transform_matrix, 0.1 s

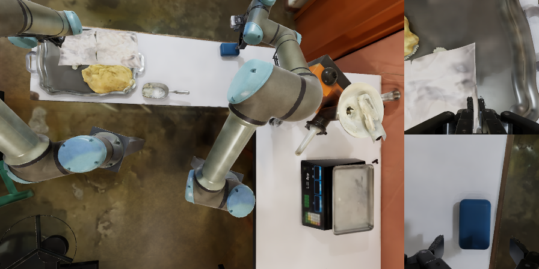R 745 -124 139, 0 1 -100, 91 41 0, 87. L 397 693 64, -7 3 -100, -17 98 4, 8. Camera 137 41 1051, 7 -16 -98, 32 -93 18
right matrix: -0.408 0.913 0.001 0.745 0.913 0.408 0.006 -0.124 0.005 0.003 -1.000 0.139; gripper: 0.087
left matrix: -0.983 -0.172 -0.069 0.397 -0.174 0.984 0.028 0.693 0.063 0.040 -0.997 0.064; gripper: 0.008

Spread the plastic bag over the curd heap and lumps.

right matrix: -0.408 0.913 0.000 0.745 0.913 0.408 0.006 -0.124 0.005 0.003 -1.000 0.139; gripper: 0.088
left matrix: -0.982 -0.178 -0.069 0.395 -0.180 0.983 0.020 0.695 0.064 0.032 -0.997 0.059; gripper: 0.000
